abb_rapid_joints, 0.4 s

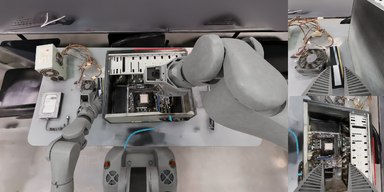R joints 34 -41 -96 -97 24 -52 63, 488 -102 294, 29 17 -94, 96 0 30, 58. L joints 57 2 4 -101 -9 66 9, 547 205 46, 74 0 -68, -1 -100 -1, 28. Base. Camera 261 -38 809, 33 0 -94, -1 -100 0
T_ROB_R: MoveAbsJ [33.7,-40.8,-96.3,-96.7,24.1,-52.0,62.7], vmax, fine, tool0;
T_ROB_R: g_MoveTo 58.4;
T_ROB_L: MoveAbsJ [57.3,2.3,4.1,-100.8,-9.2,65.6,8.5], vmax, fine, tool0;
T_ROB_L: g_MoveTo 28.4;
Set_base [0.0,0.0,0.0];

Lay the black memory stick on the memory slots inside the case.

T_ROB_R: MoveAbsJ [35.8,-40.6,-98.9,-96.4,27.0,-51.2,60.8], vmax, fine, tool0;
T_ROB_L: MoveAbsJ [55.5,7.4,3.6,-108.5,-11.8,74.5,3.1], vmax, fine, tool0;
T_ROB_L: g_MoveTo 0.0;
Set_base [-0.1,0.1,0.0];
